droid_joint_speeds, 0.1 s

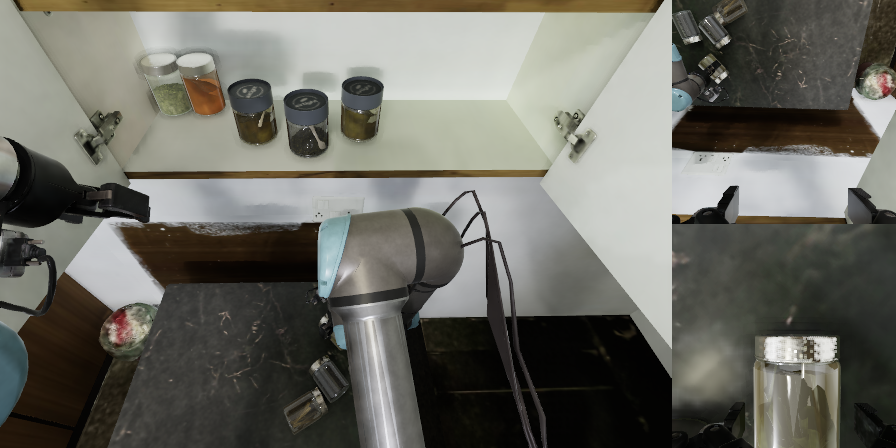R joints 99 -28 111 -172 -90 -212, 496 -29 68, -1 0 -100, 66 -75 0, 88. L joints 72 -127 111 -103 -81 -16, 375 299 785, 50 0 -87, -1 100 -1, 87. Camera 77 -2 1115, 65 -2 -76, -2 -100 1

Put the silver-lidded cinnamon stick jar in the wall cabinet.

[0.00, 0.15, -0.07, -0.08, 0.00, 0.00, 0.00, 0.00, 0.00, 0.00, 0.00, 0.00, 0.00, 0.00]
